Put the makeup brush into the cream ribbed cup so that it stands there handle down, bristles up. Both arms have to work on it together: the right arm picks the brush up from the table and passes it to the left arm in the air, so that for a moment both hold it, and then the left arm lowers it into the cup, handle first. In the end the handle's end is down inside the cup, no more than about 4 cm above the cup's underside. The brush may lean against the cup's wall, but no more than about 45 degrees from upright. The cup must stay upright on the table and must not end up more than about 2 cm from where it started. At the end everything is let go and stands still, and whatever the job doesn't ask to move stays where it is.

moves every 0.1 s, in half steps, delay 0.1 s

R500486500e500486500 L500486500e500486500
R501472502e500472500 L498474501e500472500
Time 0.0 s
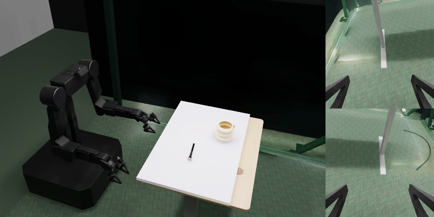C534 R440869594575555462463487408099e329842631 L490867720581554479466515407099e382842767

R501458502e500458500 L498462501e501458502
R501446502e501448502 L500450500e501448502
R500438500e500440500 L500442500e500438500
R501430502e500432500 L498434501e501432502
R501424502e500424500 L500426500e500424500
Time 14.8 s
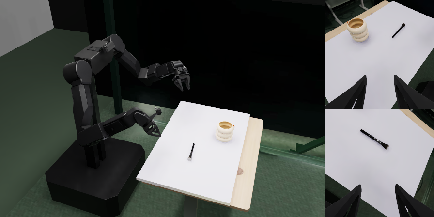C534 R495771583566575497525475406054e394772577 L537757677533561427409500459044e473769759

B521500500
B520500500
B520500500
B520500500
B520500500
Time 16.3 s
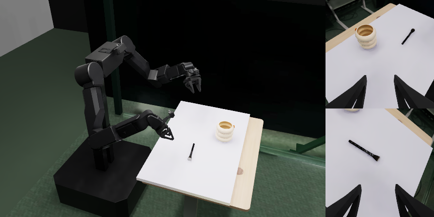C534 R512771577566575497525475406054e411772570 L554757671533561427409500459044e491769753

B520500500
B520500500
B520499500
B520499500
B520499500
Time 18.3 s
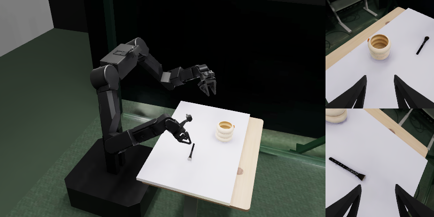C534 R535771568566575497525475406054e433772562 L577757662533561427409500459044e513769744

B510500500
B505500500
hold
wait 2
R504506518500492504500
R506512534497482510500
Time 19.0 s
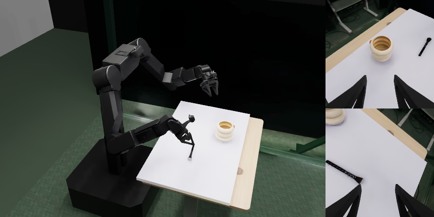C534 R537772568566575498526475407054e437772560 L580757661533561427409500459044e516769743

R513516551497472514500e527464469
R517518551496470517500e535452461
R515524539491468521500
R514528542494468519500
R515532539494470519500e544454475
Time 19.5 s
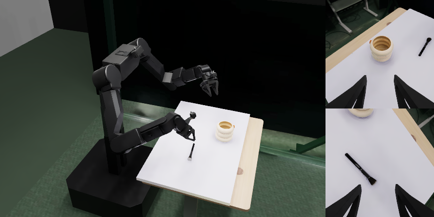C534 R539776580554583511553476419054e443765555 L580757661533561427409500459044e516769743

R514534542494470519500e547446472
R511536530491470521500
R511536524493472520500
R512540527494472519500e555454492
R514538537496470519500e562446494
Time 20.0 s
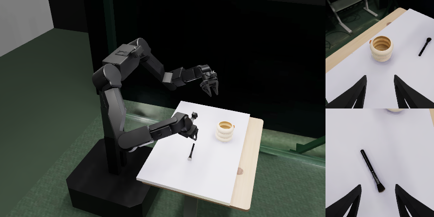C534 R541785591536591519577483438054e454756551 L580757661533561427409500459044e516769743

R511540524491468521500
R511544517493472520500
R511548524497472520500
R510540522498476518500e561458515
R512528508496486512500e550454507
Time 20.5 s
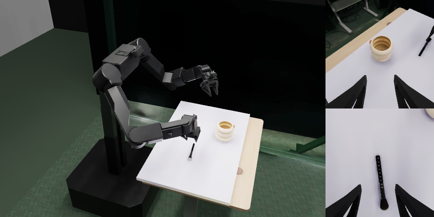C534 R542795598515596523593494464054e467748553 L580757661533561427409500459044e516769743

R509520496492490507500
R506522504498494505500
R506522511498496505500
R505518509499496503500
R506516504e517488506
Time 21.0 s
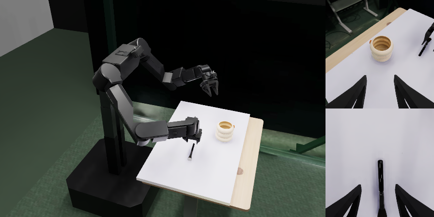C534 R543800600508597522596499472054e474743555 L580757661533561427409500459044e516769743

R504516505499498503500e517486506
R506514498495496504500
R509508496
R509504501
R507498502
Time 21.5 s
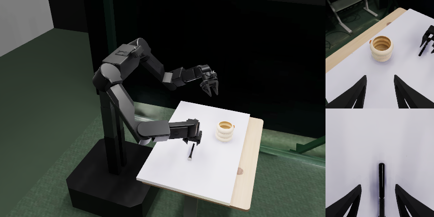C534 R543804600505597522596501474054e476742556 L580757661533561427409500459044e516769743

R505498502
R505498502
R505498502
R505498502
R504498500
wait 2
